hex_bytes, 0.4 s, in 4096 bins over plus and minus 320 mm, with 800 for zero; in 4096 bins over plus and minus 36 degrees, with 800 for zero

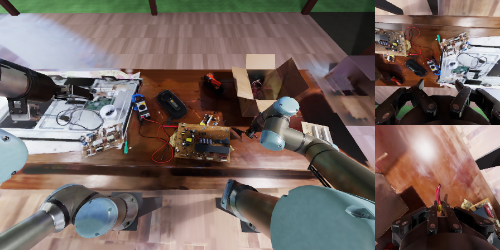R 355 686 321, -2 99 12, -58 9 -81, 17. L -387 350 302, 0 88 47, -100 1 -1, 88. Camera 775, -1 88 48, 100 1 0

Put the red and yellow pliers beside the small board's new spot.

7FA85E8007B97B1488FEB800800800800800800000
